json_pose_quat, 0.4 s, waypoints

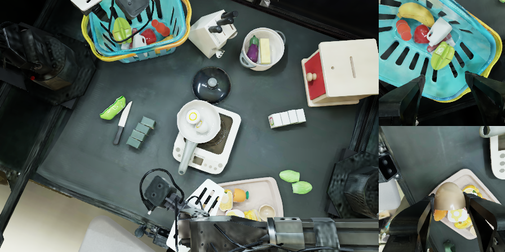R -203 -46 106, -1 1 -100, 98 -22 -1, 37. L 158 302 182, 0 0 -100, -94 35 0, 55. Camera -108 14 706, 14 5 -99, 37 -93 1
{"right": {"position": [-0.203, -0.046, 0.106], "rotation": [0.009, -0.780, -0.626, -0.001], "gripper": 0.037}, "left": {"position": [0.158, 0.302, 0.182], "rotation": [0.001, 0.572, -0.821, 0.002], "gripper": 0.055}}

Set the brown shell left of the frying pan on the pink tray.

{"right": {"position": [-0.125, -0.180, 0.088], "rotation": [-0.001, -0.810, -0.587, 0.001], "gripper": 0.000}, "left": {"gripper": 0.054}}
